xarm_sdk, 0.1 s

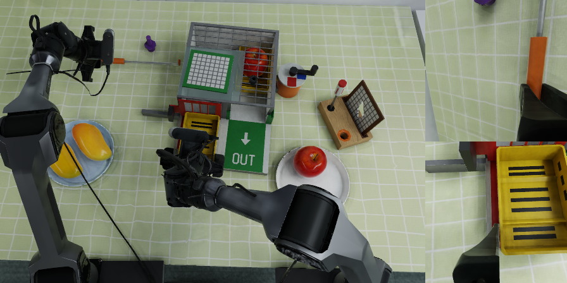R 286 53 44, 57 -6 -82, -11 -99 0, 92. L 567 336 45, 42 -15 -90, -91 3 -42, 16. Camera -6 0 850, 38 2 -92, 4 -100 0
right.set_servo_cartesian([286.1, 53.0, 44.1, -179.7, -34.8, -6.5])
right.set_gripper_position(778)
left.set_servo_cartesian([566.7, 336.1, 44.6, -154.7, -7.4, -95.2])
left.set_gripper_position(134)

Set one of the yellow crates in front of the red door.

right.set_servo_cartesian([282.7, 58.5, 45.4, -179.3, -34.6, -6.2])
right.set_gripper_position(682)
left.set_servo_cartesian([566.6, 336.2, 44.5, -154.6, -7.4, -95.2])
left.set_gripper_position(0)
